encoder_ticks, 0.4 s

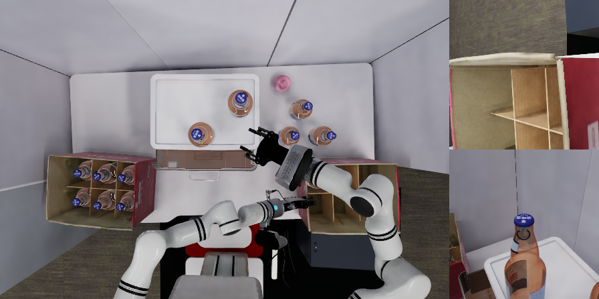R joints 53 60 -104 -71 114 66 -41, 482 -101 482, 37 71 -61, 89 -45 1, 45. L joints -93 -115 151 54 -100 -21 114, 289 -288 259, 5 -77 -64, -3 64 -77, 19. Camera 483 -62 1400, -2 3 -100, -2 -100 -3
2649,2731,868,1244,3345,2802,1586,45,994,741,3771,2667,911,1806,3341,19

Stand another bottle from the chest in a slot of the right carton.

2811,2673,743,1203,3395,2723,1735,45,993,741,3772,2666,911,1803,3341,0
